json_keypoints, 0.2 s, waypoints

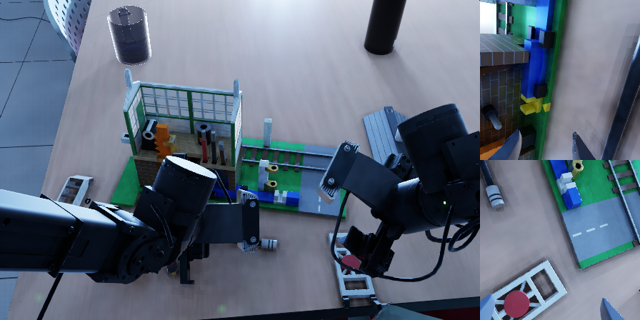R 337 -147 84, 48 35 -81, 81 -53 25, 72. L 389 74 45, 75 -16 -64, -65 1 -76, 36. Camera -55 22 601, 70 -2 -72, -3 -100 0
{"right": {"points": [280.0, -188.6, 181.4, 300.0, -122.8, 72.9, 374.3, -171.1, 96.0]}, "left": {"points": [299.3, 93.5, 122.1, 371.4, 74.5, 24.0, 407.4, 74.0, 66.4]}}

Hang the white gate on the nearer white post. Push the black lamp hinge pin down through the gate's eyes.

{"right": {"points": [283.8, -185.4, 181.8, 286.8, -136.9, 62.8, 367.3, -175.5, 84.6]}, "left": {"points": [294.2, 91.8, 126.3, 360.3, 82.2, 22.7, 398.0, 71.0, 63.1]}}
